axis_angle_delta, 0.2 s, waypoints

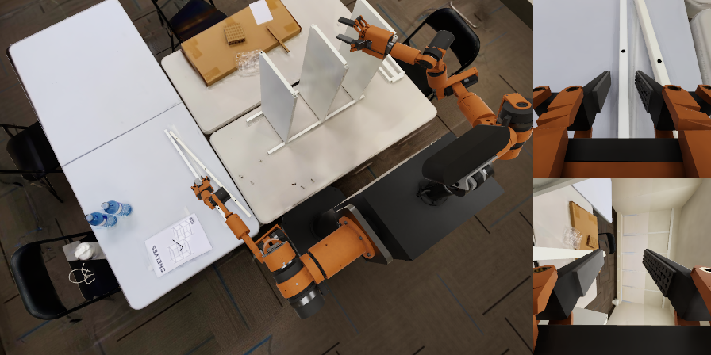R 602 -258 607, 93 26 -26, 27 0 96, 54. L 585 505 33, 64 4 -77, 6 -100 0, 36. Camera 106 378 1400, 21 -13 -97, -54 -84 0

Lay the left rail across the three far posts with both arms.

right position: 0.0 0.0 0.3; rotation: 0.98 -0.18 -0.10 0.4; gripper: 5.6
left position: 0.2 0.1 -1.1; gripper: 2.9
